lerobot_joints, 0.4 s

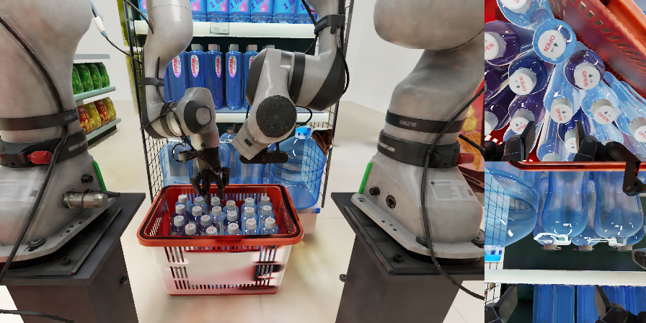R joints 18 25 47 -162 -116 93 -10, 321 -72 525, 94 0 -34, 0 100 -1, 89. L joints -18 47 -16 -142 -7 183 -63, 289 68 298, -16 -13 -98, 65 -76 -1, 50. Camera -424 -3 735, 92 -2 -39, -2 -100 1
{"right_j1.pos": 18.1, "right_j2.pos": 25.3, "right_j3.pos": 47.1, "right_j4.pos": -161.9, "right_j5.pos": -115.7, "right_j6.pos": 93.4, "right_j7.pos": -9.7, "right_grip.pos": 100, "left_j1.pos": -17.8, "left_j2.pos": 46.6, "left_j3.pos": -16.1, "left_j4.pos": -142.0, "left_j5.pos": -7.3, "left_j6.pos": 182.9, "left_j7.pos": -62.9, "left_grip.pos": 56}

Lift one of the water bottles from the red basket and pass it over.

{"right_j1.pos": 22.1, "right_j2.pos": 34.2, "right_j3.pos": 42.7, "right_j4.pos": -159.5, "right_j5.pos": -118.2, "right_j6.pos": 87.3, "right_j7.pos": -6.5, "right_grip.pos": 100, "left_j1.pos": -19.0, "left_j2.pos": 56.6, "left_j3.pos": -14.4, "left_j4.pos": -134.9, "left_j5.pos": -6.1, "left_j6.pos": 185.9, "left_j7.pos": -62.1, "left_grip.pos": 56}
